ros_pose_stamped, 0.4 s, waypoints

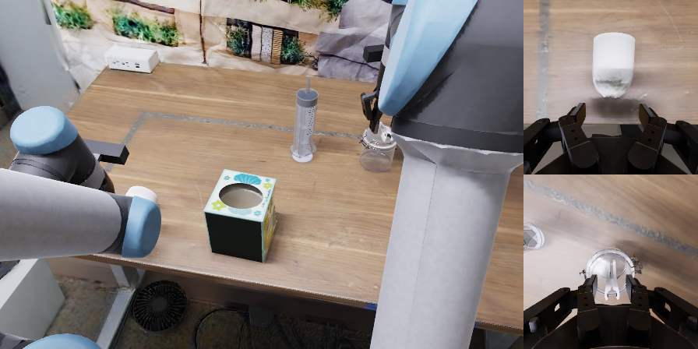R 679 -130 117, 0 0 -100, 38 -93 0, 40. L 340 379 72, 24 0 -97, -3 -100 -1, 70. Camera -119 0 713, 70 13 -70, 18 -98 -1
right_pose: {position: {x: 0.6789, y: -0.1296, z: 0.1166}, orientation: {x: 0.981, y: 0.192, z: -0.002, w: 0.002}}
right_gripper: {position: 0.0398}
left_pose: {position: {x: 0.3403, y: 0.3791, z: 0.0724}, orientation: {x: -0.992, y: 0.014, z: -0.122, w: 0.001}}
left_gripper: {position: 0.0702}

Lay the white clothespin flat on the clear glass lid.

right_pose: {position: {x: 0.6784, y: -0.1299, z: 0.1454}, orientation: {x: 0.981, y: 0.193, z: -0.001, w: 0.002}}
right_gripper: {position: 0.0400}
left_pose: {position: {x: 0.3404, y: 0.3791, z: 0.0724}, orientation: {x: -0.993, y: 0.015, z: -0.121, w: 0.001}}
left_gripper: {position: 0.0703}
